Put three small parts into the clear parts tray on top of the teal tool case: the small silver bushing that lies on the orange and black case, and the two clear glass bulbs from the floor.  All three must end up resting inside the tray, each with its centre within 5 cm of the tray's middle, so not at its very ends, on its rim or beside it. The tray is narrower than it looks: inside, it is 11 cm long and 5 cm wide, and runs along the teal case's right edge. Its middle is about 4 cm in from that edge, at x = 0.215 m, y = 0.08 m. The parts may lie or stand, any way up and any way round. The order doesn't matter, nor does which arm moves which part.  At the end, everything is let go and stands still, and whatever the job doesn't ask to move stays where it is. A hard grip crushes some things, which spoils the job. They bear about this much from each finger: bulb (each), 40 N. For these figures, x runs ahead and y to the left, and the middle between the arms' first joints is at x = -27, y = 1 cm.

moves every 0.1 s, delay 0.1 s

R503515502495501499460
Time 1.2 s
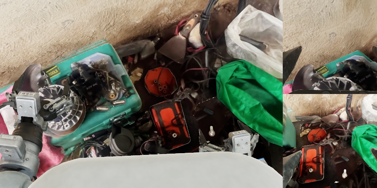C571 R543740311480556580597501523102e582667170 L439707334508528596600499492102e424680172

R506530503490502499460
R504522504493502499460
R504520504491503499460
R504526503485504498472e503522524
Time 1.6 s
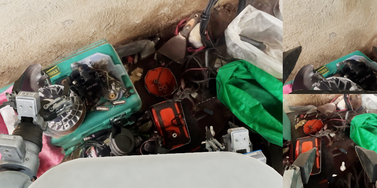C571 R545749312483565574598502521057e581672174 L439707334508528596600499492102e424680172

R505528507483504498483e505528532
R504527508484503498495
R505528508484504498500
R505529507483504497500e588498590
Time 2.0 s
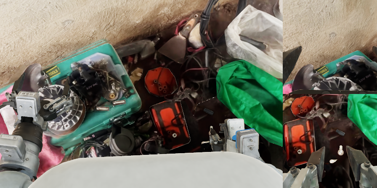C571 R547761313489581557599505513035e585680187 L439707334508528596600499492102e424680172

R507533504481502495500e577495597
R508535504480502495500e550497593
R509533507481502495500e527499582
R506527509485502496500
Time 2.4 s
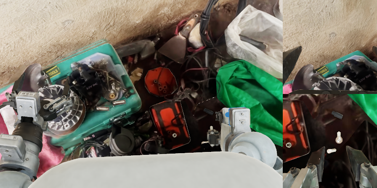C571 R549775313495595530600504505035e608680220 L439707334508528596600499492102e424680172

R505518508491501497500
R503515506495501498500e503498528
R502515503496500499500e504497524
R503513504
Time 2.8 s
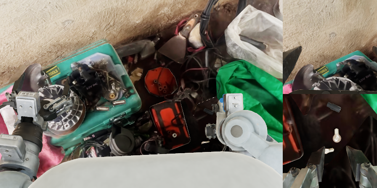C571 R549782315498598521600501504035e610681235 L439707334508528596600499492102e424680172

R502511503498500499500
R501509501e504495517
R500508501498501500500e507492520
R503508502
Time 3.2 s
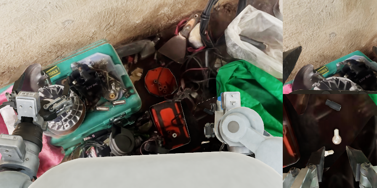C571 R549785315498598518600501503035e610680240 L439707334508528596600499492102e424680172

R501508502
R501507501499500499500e503494516
R500504501e504494516
R503501503
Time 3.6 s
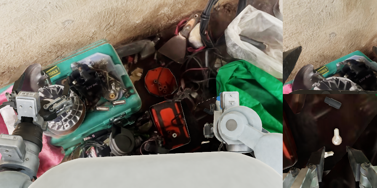C571 R550788316499599517600501503035e611678245 L439707334508528596600499492102e424680172

hold
hold
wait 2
R500501502496493498500
R498502504492487496500
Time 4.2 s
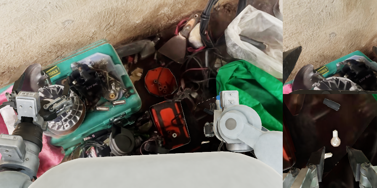C571 R550788316500599516600500505035e611677249 L439707334508528596600499492102e424680172

R496501508491484496500
R498501507492483496500e503463572
R505501507492483494500
R506502507492483493500
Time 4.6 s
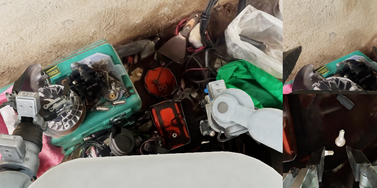C571 R548789316503600501596497529035e609667272 L439707334508528596600499492102e424680172

R503503507492482494500
R505503506492482494500
R508503506492483494500
R508502506492483494500
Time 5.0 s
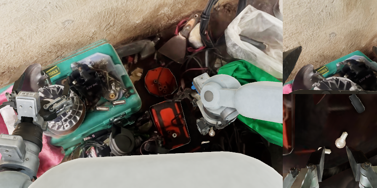C571 R547790317509599491587497548035e599653295 L439707334508528596600499492102e424680172

R509503505492483493500e440464551
R509504505492482493500e433469543
R510507506496488495500
R511509505500496497500
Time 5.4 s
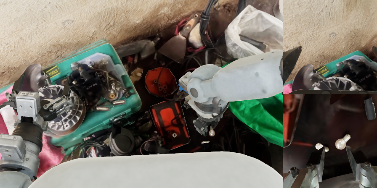C571 R548792317518597483574498567035e578641313 L439707334508528596600499492102e424680172

R508511499
R501510496499499500500e479499507
R500507497e474495509
R503505501
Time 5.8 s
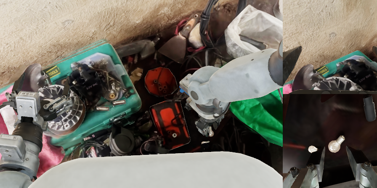C571 R550796317519597483573498569035e572642315 L439707334508528596600499492102e424680172

R506506501
R502508498
R500506497e487501502
R499503498499500500494e488498503
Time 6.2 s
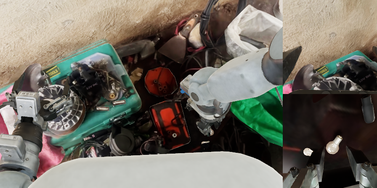C571 R551799317520597483573497569035e568641315 L439707334508528596600499492102e424680172

R500500500500499499494
R501499501500500500487
R499500499500500500487
R499500498500500500487
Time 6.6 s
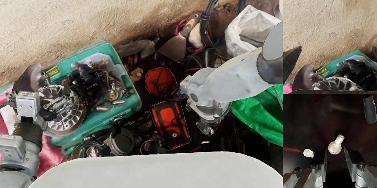C571 R551798318520596483572497569025e566641316 L439707334508528596600499492102e424680172

R500500498500500500488
R499500498499500500488
R500500500500500500494
R500500501500500500494
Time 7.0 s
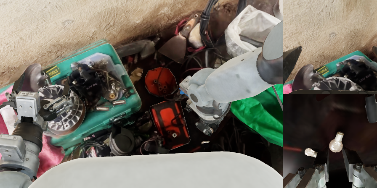C571 R551798317520596483572497569021e566641316 L439707334508528596600499492102e424680172

R500500500500500500494
R500500499500500500504
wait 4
R497486502
R494472505
R489456510
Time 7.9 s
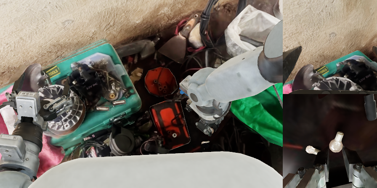C571 R551795317521596483572497569021e566638317 L439707334508528596600499492102e424680172

R485448511
R481444511502499502500
R479445510503499504500e501447503
R474447510504500505500e498449501
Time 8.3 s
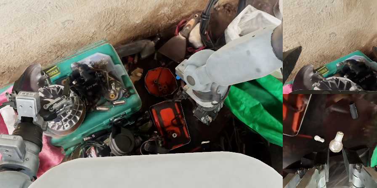C571 R545775321519597485572497569021e569622319 L439707334508528596600499492102e424680172

R473450513505499504500
R466455515505499504500
R459458518505499505500
R455463521506499506500
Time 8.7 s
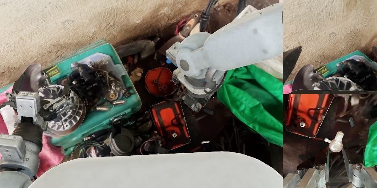C571 R532755327513599491573497568021e567604319 L439707334508528596600499492102e424680172

R453467522506499505500
R458474519504499504500e483484500
R463479517504499504500
R469482517504500503500
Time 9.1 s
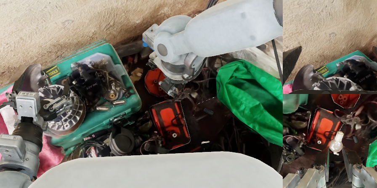C571 R516744334507600497572497569021e562597318 L439707334508528596600499492102e424680172

R479488511503500502500
R478489512503500502500
R473487514503500503500
R465484518504499504500
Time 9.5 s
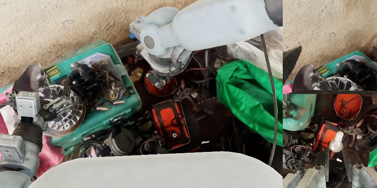C571 R508740337504600500573497568021e559595318 L439707334508528596600499492102e424680172

R478489513503500502500
R477492512502500502500e498506502
R471492515503500503500e497510503
R463491517504500504500
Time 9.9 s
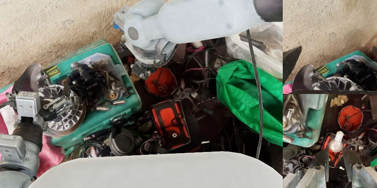C571 R496736343500600505573497568021e555595318 L439707334508528596600499492102e424680172

R476494511502500502500
R476497511502500503500
R471499515503500503500e492516504
R463500516503500503500e489521504
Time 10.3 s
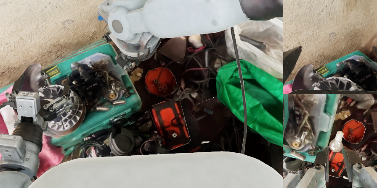C571 R487734347497600508573497568021e552598319 L439707334508528596600499492102e424680172

R475500510
R477507510502500502500
R476513512
R474514510501500502500
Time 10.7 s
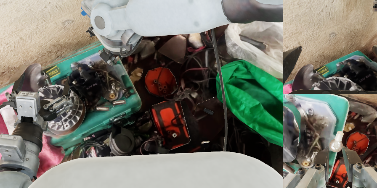C571 R475737352495599511573496568021e548605320 L439707334508528596600499492102e424680172

R482509509e494521502
R490511507e500521502
R493513503
R496513502
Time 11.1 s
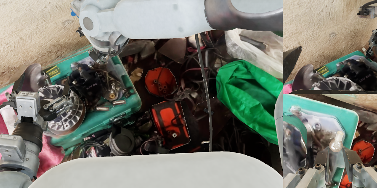C571 R471741354493599511573497568021e544612321 L439707334508528596600499492102e424680172

R496510501
R496508500
R497507501
R498507501
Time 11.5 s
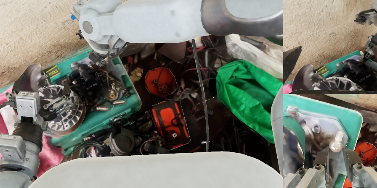C571 R470745355493599511573497568021e544617321 L439707334508528596600499492102e424680172

R498507500
R498506500
R498503500501500500514
R498500501501500500513
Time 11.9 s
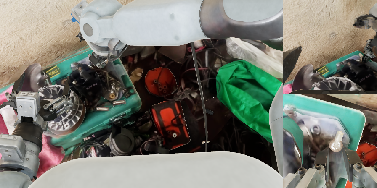C571 R470748355494599511573497568022e544619321 L439707334508528596600499492102e424680172

R497499500500499501510
R498500499
hold
hold
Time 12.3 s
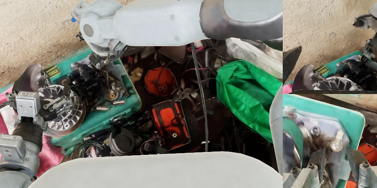C571 R470748355493599512573497568033e544619321 L439707334508528596600499492102e424680172

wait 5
R502480498500500500494
R505461496500500500494
R513461492502499501494
R521475484502498502500
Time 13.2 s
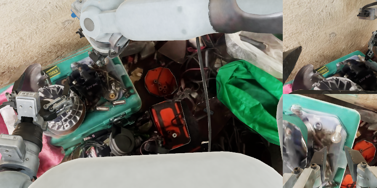C571 R471739353493599512573497568028e548614321 L439707334508528596600499492102e424680172

R526484476501497501500
R527492476501496501500
R528499476501496502500
R531504474501496502500
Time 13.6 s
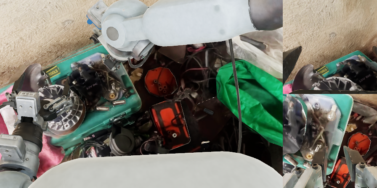C571 R483733345489598514570498572026e562606320 L439707334508528596600499492102e424680172

R519503482
R518506482500498501500
R522509482501497502500e517493495
R531514477501497502500e521493493
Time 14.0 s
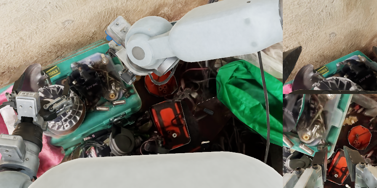C571 R489735339486598515567499574026e570605318 L439707334508528596600499492102e424680172

R520508484
R519511484500498501500
R520514483501496502500
R529520477501497502500
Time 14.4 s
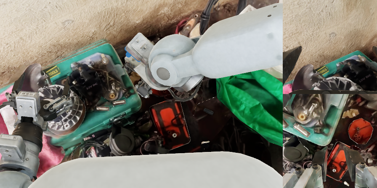C571 R498739333482597516564499577026e577604316 L439707334508528596600499492102e424680172

R519513483
R518514483499498501500e509502497
R519517483501497502500e512505495
R529522479501497501500
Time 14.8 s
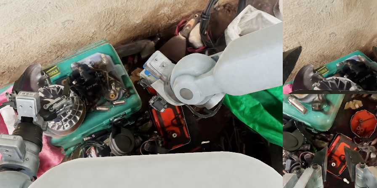C571 R507746326478596517560500580026e584607314 L439707334508528596600499492102e424680172

R519515483
R517516484500498501500
R518520485501497502500
R526527478500497501500
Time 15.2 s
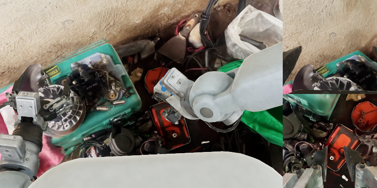C571 R514753320475595517557500582026e590610312 L439707334508528596600499492102e424680172

R517517486e513513493
R514520487500499501500e511517494
R511526490501498502500
R516530487500498501500
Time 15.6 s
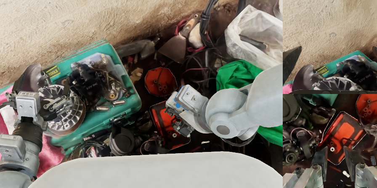C571 R519760315472595518554500584026e594616310 L439707334508528596600499492102e424680172

R514523492
R509520496
R504518499e501516498
R503517499e501515498
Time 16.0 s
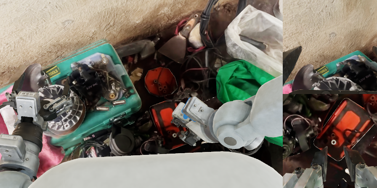C571 R523769312472594517553500585026e594623309 L439707334508528596600499492102e424680172

R501513501
R501510502500500501500
R500508502
R502508501
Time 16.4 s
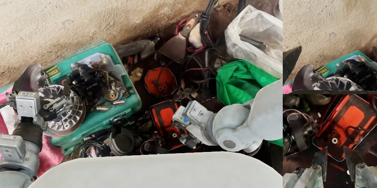C571 R523774312471594517553501585026e594627309 L439707334508528596600499492102e424680172

R501508501
R501508500
R501506501
R500504501
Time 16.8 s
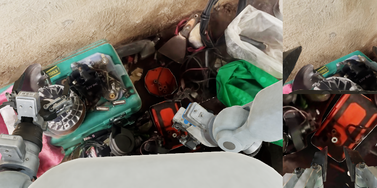C571 R523776311471594517553501585026e594629309 L439707334508528596600499492102e424680172

R500501502
hold
R500500502
R500500502
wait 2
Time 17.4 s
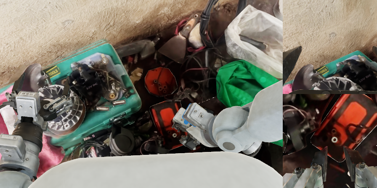C571 R523777311471594517553501585026e593629309 L439707334508528596600499492102e424680172

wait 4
R497508501
R495515502
R494516501
R497510500
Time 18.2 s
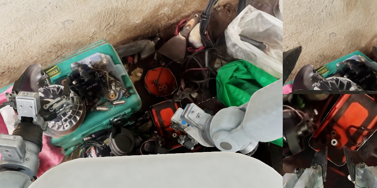C571 R522780312471594517552501585026e591632310 L439707334508528596600499492102e424680172

R497508500
R497508501
R496508501
R497507501
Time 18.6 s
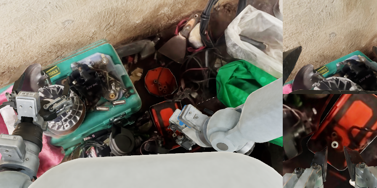C571 R521783313471594517552501585026e589635310 L439707334508528596600499492102e424680172

R497507500
R497507501
R497506501
R498503500500500500494
